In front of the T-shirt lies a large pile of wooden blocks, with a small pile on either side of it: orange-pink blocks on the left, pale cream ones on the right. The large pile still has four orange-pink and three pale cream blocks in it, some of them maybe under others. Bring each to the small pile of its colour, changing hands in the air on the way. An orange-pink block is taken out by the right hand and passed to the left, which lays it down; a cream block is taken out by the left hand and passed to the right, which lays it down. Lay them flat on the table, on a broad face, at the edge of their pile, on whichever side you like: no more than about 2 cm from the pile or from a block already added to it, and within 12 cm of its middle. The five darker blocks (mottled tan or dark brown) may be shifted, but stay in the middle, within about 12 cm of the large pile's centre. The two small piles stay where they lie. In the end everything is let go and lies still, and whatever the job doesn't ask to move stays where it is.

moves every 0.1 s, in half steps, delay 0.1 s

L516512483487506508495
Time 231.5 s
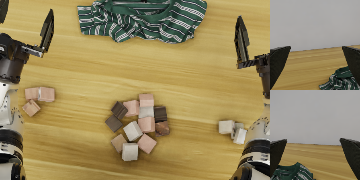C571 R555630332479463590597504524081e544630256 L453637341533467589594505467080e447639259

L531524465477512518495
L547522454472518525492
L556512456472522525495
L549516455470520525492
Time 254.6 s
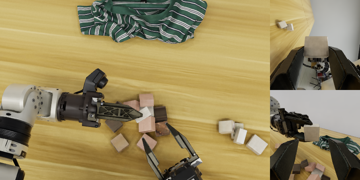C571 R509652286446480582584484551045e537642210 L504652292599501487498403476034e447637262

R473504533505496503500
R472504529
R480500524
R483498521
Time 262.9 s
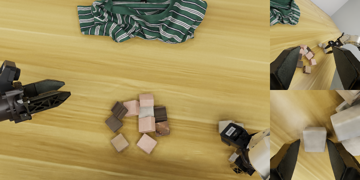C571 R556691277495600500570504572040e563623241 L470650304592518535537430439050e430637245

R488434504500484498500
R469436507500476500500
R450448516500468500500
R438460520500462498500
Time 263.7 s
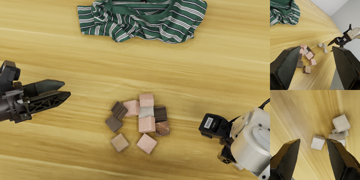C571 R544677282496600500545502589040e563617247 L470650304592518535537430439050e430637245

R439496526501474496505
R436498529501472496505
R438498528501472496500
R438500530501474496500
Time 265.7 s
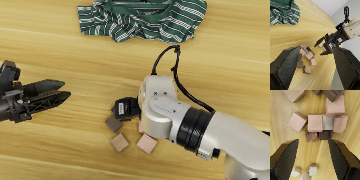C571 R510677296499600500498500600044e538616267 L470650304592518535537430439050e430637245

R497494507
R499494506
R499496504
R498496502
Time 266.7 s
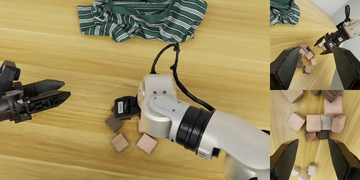C571 R509676296500600501497499600044e538616267 L470650304592518535537430439050e430637245

R500542502
R505546503
R506544501
R504542501
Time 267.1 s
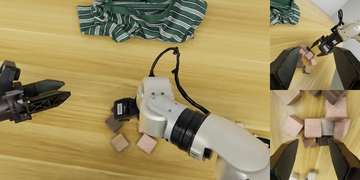C571 R509683297499600500498500600044e535619266 L470650304592518535537430439050e430637245

R504534499
R504528499
R506518499
R504514497
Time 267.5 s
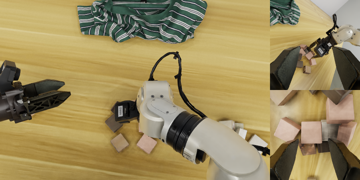C571 R509687297499600500498499600044e533621266 L470650304592518535537430439050e430637245

R504510497498500498460
R501508496498500498460
R503506495498500498470
R503506495500500498471
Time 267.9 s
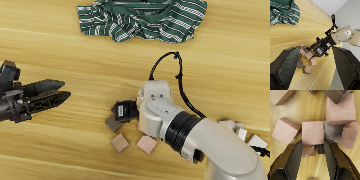C571 R509688297499600500498500600030e533621266 L470650304592518535537430439050e430637245

R503506495500500498471
R503506495
R501480496496502503490 L503500495506500501500
R501454496495504505490 L509502492514500502500
R497438492490510514490 L513500492521500503500
R487436492487514520490 L515498493523500504500
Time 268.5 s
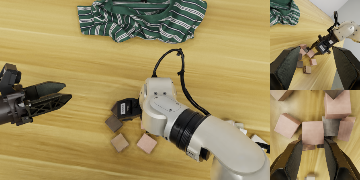C571 R510683298499600499499501600030e535620266 L470650304592517536537432437050e430637243

R489446492482522527490 L517500491523500504500
R485452494481524532490 L517500491525500502500
R485464494479526534490 L517500491525500502500
R483470495479526536490 L517498491525500504500
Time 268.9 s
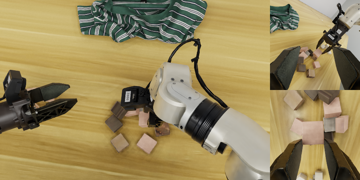C571 R509675296484598491511511599030e540617267 L473651302591513539539441429050e432639240

R485476494479526536490 L518498489523502504500
R487476496479528536490 L518500489523502504500
R486476498479526536490 L518500489523502502500
R488474498479528536490 L518500489523500502500
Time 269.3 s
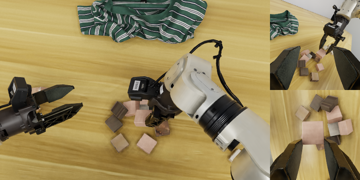C571 R507671296464592484522525594030e543617265 L475651301590510542541452422050e435641236

R485474496479526536490 L518500487523500502500
R487474496479526536490 L520500487523502504500
R486474498479526536490 L520500487525502504500
R488472500479528536490 L520500487525502504500
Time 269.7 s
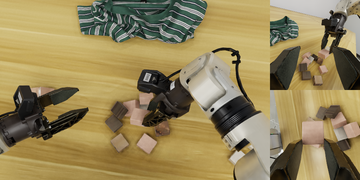C571 R505668295442579480531543585030e544619264 L478651299590505544542465417050e438642233

R488472500479528536490 L520502487523502502500
R488470498479528536490 L518504487521502503500
R489470498478526536490 L520504487521502503500
R490470500479526536490 L520504487521502503500
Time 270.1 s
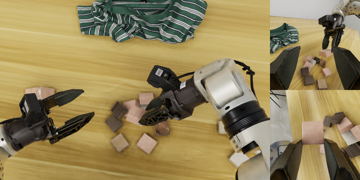C571 R503665294427566482534557575030e546620262 L480651298590501544543475413050e440643231

R490472500479526536490 L520504485521502503500
R488470500479528536490 L520504485521500503500
R490468500479528536490 L520504485523500502500
R490470502479528536490 L522504484523502502500
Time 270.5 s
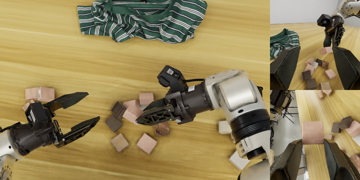C571 R502662294414549487532573561030e547623260 L482651296589496545544487411050e443644230

R490468502481526535490 L522504484521502503500
R488468504481526535490 L522504484521502503500
R488468502481526535490 L522504484521502505500
R488466502482526537490 L522504484523502502500
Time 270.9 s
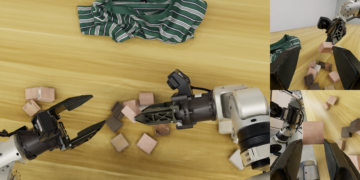C571 R501659293405531498526585546030e548627256 L484652295589492546546499411050e446645229

R490472502488516526490 L518502487514504502500
R492472501490516524490 L518502487514504502500
R492472501488518526490 L518500487514504502500
R492474499490516524490 L518500489514502502500
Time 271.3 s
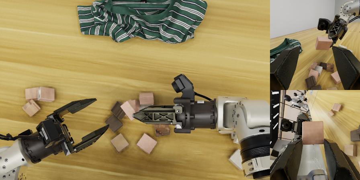C571 R500656293402517508519592535030e548630252 L486652293589489545546509412050e448645229

R492472501488516526490 L518500489514502502500
R492472501486518529490 L520500489516504501500
R492476499490514526490 L518500489514504502500
R496478501496508515490 L515500491508504501500
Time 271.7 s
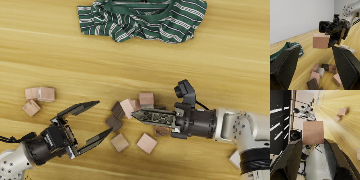C571 R499653293402505517510596526030e548633248 L488652292589486544546517413050e449645230

R498484500499502508490 L513500492
R498488498 L511498494
R498490498 L511498494
R498490498 L511498494
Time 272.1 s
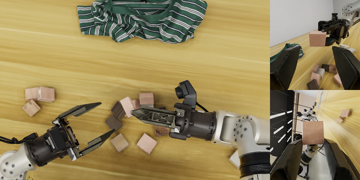C571 R499652294402502520507597524030e547634247 L488653292589485543545519413050e450646230

R498492498 L508498497
R498496498 L506498497
hold
hold
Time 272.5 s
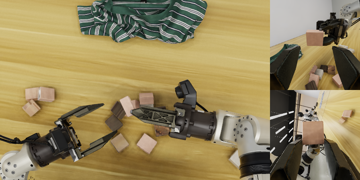C571 R498651294402500520505597525030e547634247 L489652291590485542544519412050e450646230

hold
hold
L507502507508498487500
L514504512518496471500
L517506516519492465500
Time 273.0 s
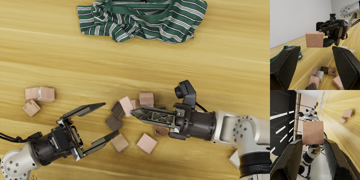C571 R498651293402500519505597525030e547634247 L491652292589480541544521413050e451646233

L514510514517490469500
L514508512511492478500
L516506514506492485500
L514504510499494492500
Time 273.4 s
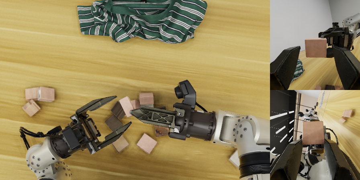C571 R498651293402500519505597525030e547634247 L495651295582458539551521417050e459645247

L520500509
L515498506
L511498504
L506500501500500500460
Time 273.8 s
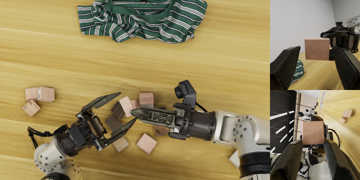C571 R498651293402500520505597525030e547634247 L497651296581457540552520417050e461644251

L504500501500500502460
L502500502500500500464
L502500502500500500467
L500500502500500500467
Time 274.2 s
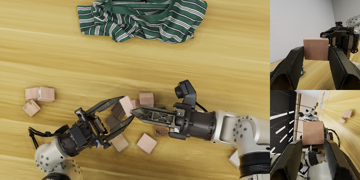C571 R498651294402500520505597525030e547634247 L498651296581457540552520417034e461644251

L502500502500500500467
R500500500500500498518
R500500500500500500518
R498498500500500500515
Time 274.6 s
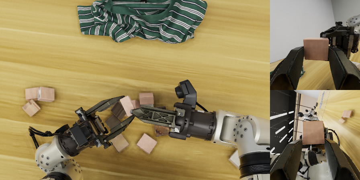C571 R498651293402500520505597525038e547634247 L498651296581457540552520417034e461643251

hold
hold
hold
hold
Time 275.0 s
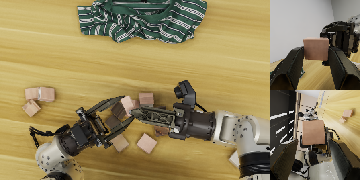C571 R498651293402500520505597524046e548634247 L498651296581457540552520417034e460644250

R516502497505498493500 L483508497495498507490
R527506494508496487500 L466516491490498514490
R531514491510492476500 L464520490486504525490
R521518491512490472500 L465516500482504525490e419500448
R513522492513488467500 L461516506479502530490e416492457
